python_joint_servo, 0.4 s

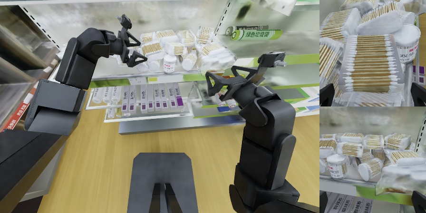R joints 3 12 -4 -138 -22 6 50, 478 -183 123, 95 29 -8, 29 -96 0, 99. L joints 43 -27 -22 83 49 -50 -50, 646 108 97, 44 -79 -43, -90 -37 -23, 90. Torso joints 13. Base. Camera 218 24 343, 50 0 -87, 0 -100 0
right.servo_j([0.047, 0.205, -0.062, -2.410, -0.392, 0.101, 0.870])
right.gripper.move(0.099)
left.servo_j([0.755, -0.473, -0.383, 1.456, 0.854, -0.874, -0.880])
left.gripper.move(0.090)
torso.move(0.013)
base.move(0.000, 0.000, 0.000)

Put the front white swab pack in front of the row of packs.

left.servo_j([0.770, -0.426, -0.398, 1.424, 0.810, -0.869, -0.862])
